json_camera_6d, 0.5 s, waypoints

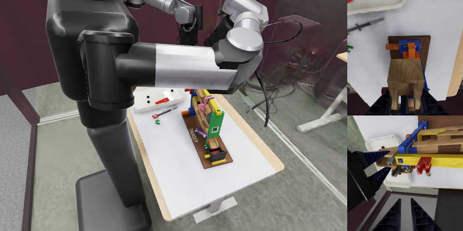R 116 -212 852, -30 38 87, 11 92 -37, 16. L 86 -196 1009, 8 85 52, 96 -20 17, 38. Camera 821, 0 -69 -72
{"right": {"position": [0.116, -0.212, 0.852], "rotation": [0.947, 0.016, 0.320, 0.108, 0.924, -0.367], "gripper": 0.016}, "left": {"position": [0.086, -0.196, 1.009], "rotation": [-0.254, -0.489, 0.834, 0.963, -0.204, 0.174], "gripper": 0.038}}

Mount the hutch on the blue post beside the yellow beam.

{"right": {"position": [0.115, -0.212, 0.852], "rotation": [0.947, 0.015, 0.320, 0.109, 0.924, -0.367], "gripper": 0.015}, "left": {"position": [0.098, -0.198, 1.009], "rotation": [-0.256, -0.488, 0.834, 0.963, -0.203, 0.177], "gripper": 0.033}}
